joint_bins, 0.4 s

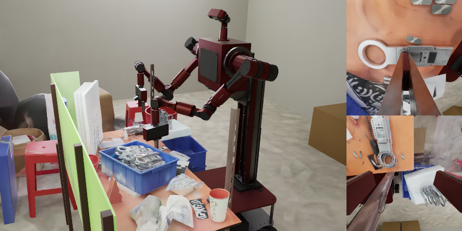R joints 127 -73 -84 -99 13 138 -6, 394 -433 166, 0 -2 -100, 0 -100 2, 92. L joints -104 -133 127 -55 22 95 23, 407 -40 28, -1 1 -100, -95 -30 1, 0. Camera 940 1741 917, -32 -88 -34, -94 34 0

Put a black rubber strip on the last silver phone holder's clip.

128 128 128 128 128 128 128 254 128 128 128 132 128 124 127 0
